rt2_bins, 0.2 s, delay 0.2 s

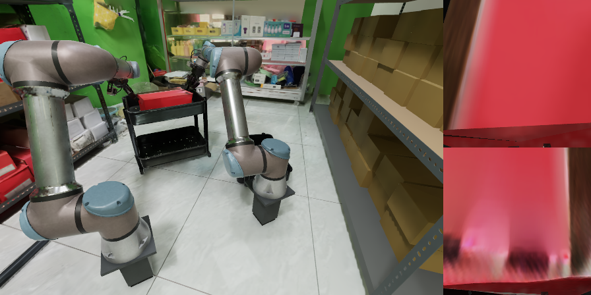R 803 -205 460, 12 49 -86, 97 12 20, 18. L 758 138 461, 24 -44 -86, -97 -13 -20, 18. Camera -499 191 835, 76 -38 -53, -44 -90 0

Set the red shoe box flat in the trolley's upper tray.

0 127 126 136 128 127 128 102 127 129 136 128 128 128 101
